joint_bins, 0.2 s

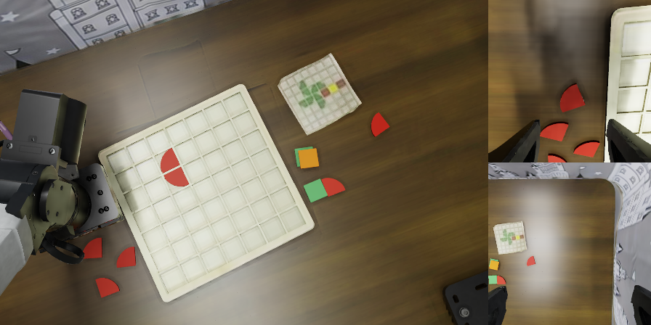R joints -13 76 90 -80 -7 -11, 272 -354 302, 43 2 -90, -1 -100 -3, 90. L joints -28 103 64 -49 -1 -30, 279 164 53, 4 0 -100, 3 -100 0, 47. Camera 151 4 757, 16 -6 -99, -36 -93 0

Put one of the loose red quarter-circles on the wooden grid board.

128 128 128 128 128 128 255 128 132 128 130 129 128 132
